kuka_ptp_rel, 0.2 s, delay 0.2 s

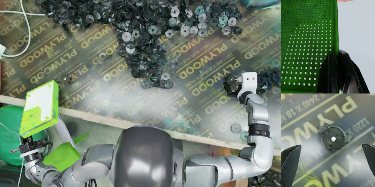R joints -28 -70 21 20 62 34 20, 311 -337 55, 61 9 -79, 14 -99 -1, 80. L joints 41 49 7 42 69 51 58, 24 498 136, 88 48 -5, -48 88 7, 3. Camera 144 13 851, 10 6 -99, 12 -99 -5

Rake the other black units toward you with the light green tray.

R: GRIP(81.0)
L: PTP_REL {A1 1.12, A2 5.07, A3 0.83, A4 -1.33, A5 -0.87, A6 -3.10, A7 -4.33}
L: GRIP(0.0)
